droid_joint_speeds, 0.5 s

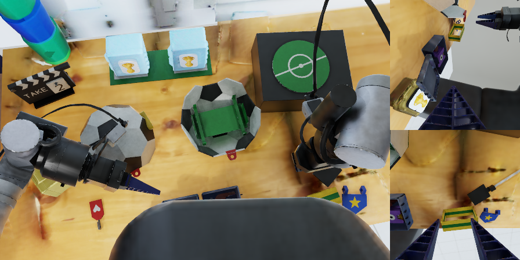R joints -48 -76 54 -127 -74 82 -37, 252 -259 140, 0 -1 -100, 18 -98 1, 55. L joints -14 38 -18 -83 110 89 99, 209 83 134, -27 -92 -30, -1 -30 95, 0. Camera 139 2 888, 26 -1 -97, -4 -100 0

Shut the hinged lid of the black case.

[0.00, 0.00, 0.00, 0.00, 0.00, 0.00, 0.00, 0.47, 0.64, 0.00, 0.24, -0.33, -0.25, -0.40, 0.99, 1.00]
